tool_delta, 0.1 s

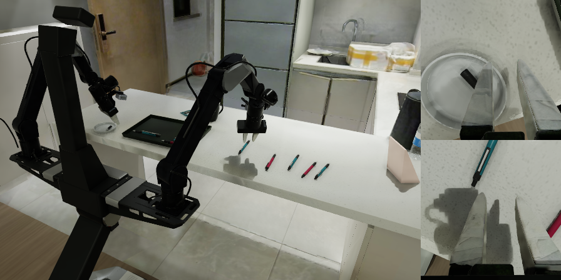R 156 585 1074, -1 92 40, 100 0 2, 25. L -458 609 1317, 27 93 23, 67 -1 -74, 22. Camera 662, 0 48 88, 100 0 0

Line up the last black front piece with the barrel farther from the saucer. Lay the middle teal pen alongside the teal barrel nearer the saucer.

R490539496494502513501 L495487497505502487501
